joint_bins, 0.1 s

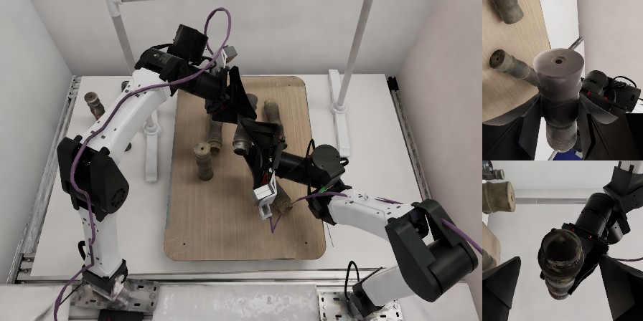R joints 32 86 36 59 -43 -87, 302 8 291, 22 97 12, -7 -11 99, 89. L joints -22 113 114 -55 47 -36, 360 3 295, 9 -83 -56, -9 -56 82, 37. Camera -141 -3 961, 50 1 -87, 5 -100 1

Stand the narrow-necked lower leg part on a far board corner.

129 128 128 127 129 128 141 128 128 128 128 128 128 0
